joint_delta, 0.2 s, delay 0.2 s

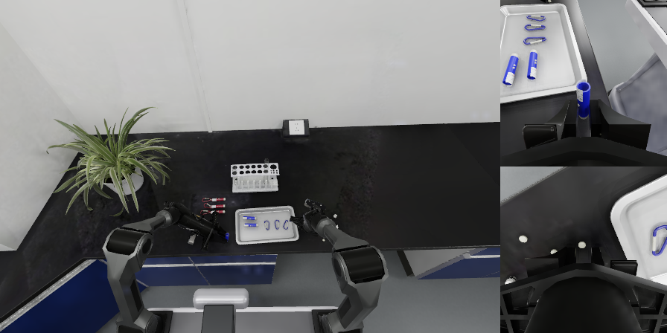R joints 9 103 -51 -15 31 45, 338 -276 21, 27 -10 -96, 41 91 1, 18. L joints -11 117 -62 -60 62 -52, 296 72 43, -17 -75 -64, -98 17 7, 12. Camera -56 -58 921, 63 2 -77, 0 -100 -3

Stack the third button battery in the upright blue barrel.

R500521501505501495499 L500500500500500500488
